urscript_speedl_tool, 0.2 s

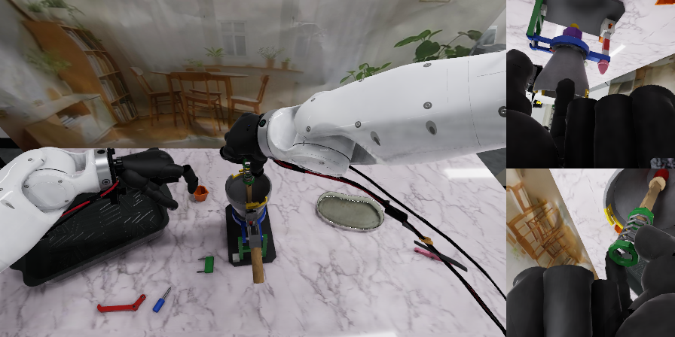R -11 419 397, -1 100 2, 62 2 -78, 22, tips -16 -132 185, -1 -165 193, -24 -135 99, -2 -129 88, 10 -129 84. L -153 483 362, 58 70 -41, 60 -3 80, 34, tips -18 134 199, -5 172 191, -23 135 90, -9 132 79, 7 126 76. Camera 705, 0 73 68, 100 -1 0

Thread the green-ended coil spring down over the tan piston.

speedl(in_tool([0.000, 0.000, 0.028, 0.00, 0.00, 0.00]), a=5) # right
rq_move(245) # right
set_thumb([0.000, 0.000, 0.000]) # right
set_index([0.000, 0.000, 0.000]) # right
set_middle([0.000, 0.000, 0.000]) # right
set_ring([0.000, 0.000, 0.000]) # right
set_little([0.000, 0.000, 0.000]) # right
speedl(in_tool([0.000, 0.000, 0.000, 0.00, 0.00, 0.00]), a=5) # left
rq_move(150) # left
set_thumb([0.000, 0.000, 0.000]) # left
set_index([0.000, 0.000, 0.000]) # left
set_middle([0.000, 0.000, 0.000]) # left
set_ring([0.000, 0.000, 0.000]) # left
set_little([0.000, 0.000, 0.000]) # left
